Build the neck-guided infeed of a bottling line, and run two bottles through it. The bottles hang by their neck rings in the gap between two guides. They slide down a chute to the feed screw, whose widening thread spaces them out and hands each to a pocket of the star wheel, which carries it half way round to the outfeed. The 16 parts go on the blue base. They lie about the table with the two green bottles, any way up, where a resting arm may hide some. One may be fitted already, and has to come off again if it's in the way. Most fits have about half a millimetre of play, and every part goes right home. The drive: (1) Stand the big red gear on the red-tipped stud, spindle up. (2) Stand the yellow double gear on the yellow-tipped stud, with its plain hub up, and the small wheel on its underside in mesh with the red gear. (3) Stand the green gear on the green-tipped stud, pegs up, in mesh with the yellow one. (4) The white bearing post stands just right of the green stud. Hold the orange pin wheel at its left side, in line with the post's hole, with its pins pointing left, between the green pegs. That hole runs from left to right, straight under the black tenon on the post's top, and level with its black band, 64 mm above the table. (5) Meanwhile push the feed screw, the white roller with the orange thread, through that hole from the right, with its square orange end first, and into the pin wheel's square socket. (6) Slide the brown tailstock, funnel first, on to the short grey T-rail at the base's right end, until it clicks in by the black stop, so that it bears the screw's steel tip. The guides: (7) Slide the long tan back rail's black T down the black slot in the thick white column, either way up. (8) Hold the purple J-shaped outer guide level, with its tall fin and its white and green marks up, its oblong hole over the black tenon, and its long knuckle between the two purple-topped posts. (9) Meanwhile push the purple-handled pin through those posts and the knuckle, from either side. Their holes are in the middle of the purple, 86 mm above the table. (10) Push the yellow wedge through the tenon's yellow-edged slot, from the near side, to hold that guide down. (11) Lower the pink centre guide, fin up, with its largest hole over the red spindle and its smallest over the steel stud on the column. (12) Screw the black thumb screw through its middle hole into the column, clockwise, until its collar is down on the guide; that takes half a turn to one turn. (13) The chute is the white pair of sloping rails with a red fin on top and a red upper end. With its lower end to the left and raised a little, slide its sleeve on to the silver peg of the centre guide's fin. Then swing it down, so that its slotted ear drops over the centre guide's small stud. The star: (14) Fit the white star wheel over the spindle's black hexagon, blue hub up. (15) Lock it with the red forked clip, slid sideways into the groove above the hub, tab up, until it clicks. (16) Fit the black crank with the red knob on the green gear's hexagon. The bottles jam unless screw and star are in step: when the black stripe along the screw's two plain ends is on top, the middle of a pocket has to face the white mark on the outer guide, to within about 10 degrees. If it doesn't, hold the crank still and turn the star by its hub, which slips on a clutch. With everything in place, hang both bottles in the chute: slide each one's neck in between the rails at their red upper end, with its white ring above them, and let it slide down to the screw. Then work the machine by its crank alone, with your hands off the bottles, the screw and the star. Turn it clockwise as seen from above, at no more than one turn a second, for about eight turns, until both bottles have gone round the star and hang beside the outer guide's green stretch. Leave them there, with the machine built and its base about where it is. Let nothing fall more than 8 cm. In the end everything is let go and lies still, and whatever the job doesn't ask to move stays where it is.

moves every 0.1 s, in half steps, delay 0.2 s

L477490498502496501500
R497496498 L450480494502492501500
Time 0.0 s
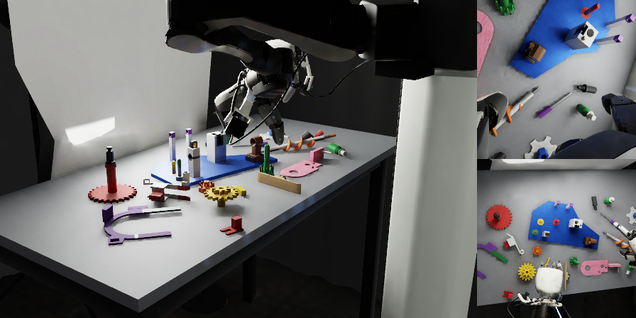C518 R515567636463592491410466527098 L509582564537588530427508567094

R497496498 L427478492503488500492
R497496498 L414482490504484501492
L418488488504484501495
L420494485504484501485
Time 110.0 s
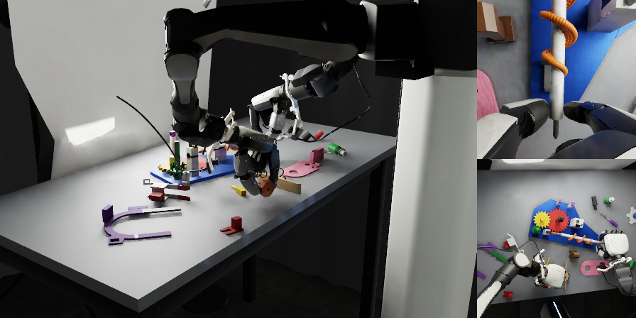C518 R515600626477597490436493577013 L513608552538581456576499565036

L497502500
L496502502
L496502502
L497502500
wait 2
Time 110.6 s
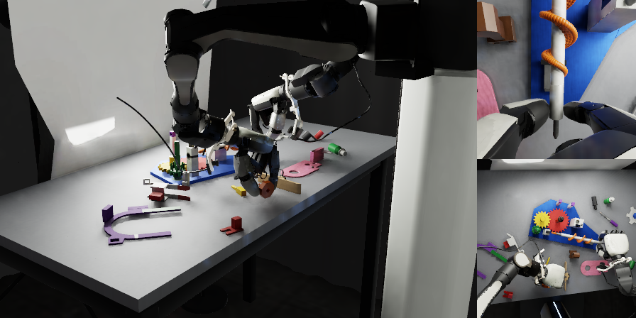C518 R515600626477597490436493577013 L513608552538581456576499565036

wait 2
L500504500
L500510500497500498490
L500512500
L500514500497500498490
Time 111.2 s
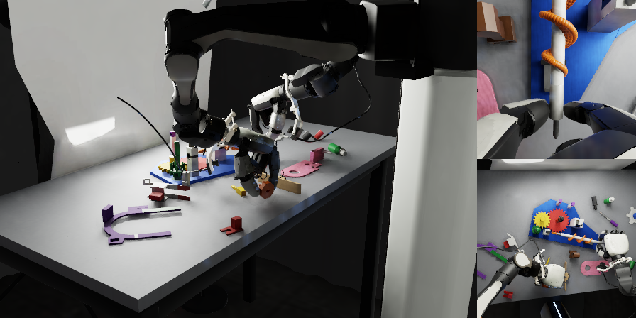C518 R515600626477597490436493577013 L513609552537582456577499564036

L501508498
L501504498
hold
hold
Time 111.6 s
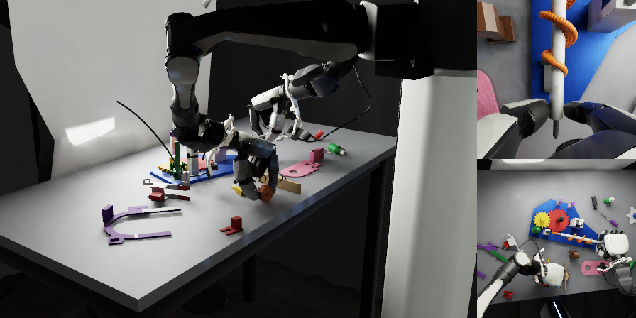C518 R515600626477597490436493577013 L513611552538581455577500564036

hold
L502500501498500499519
L500500500500500500519
L500500500500500500514
L500500500500500500509
L500500500500500500506
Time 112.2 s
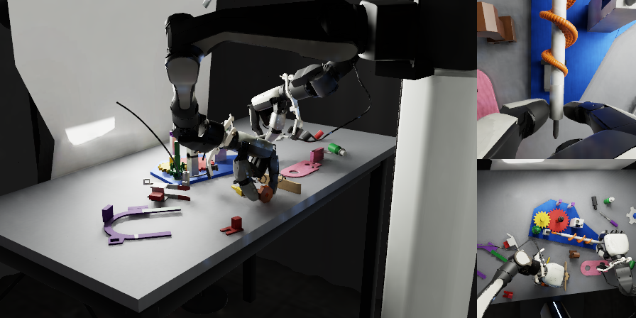C518 R515600626477597490436493577013 L513611552538581455577500564040

L500500500500500500505
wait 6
R500498500489500492491 L500498500512500511511
R500498503478500482491 L500496497524498522511
R495494504473502483491 L503494492527498524509
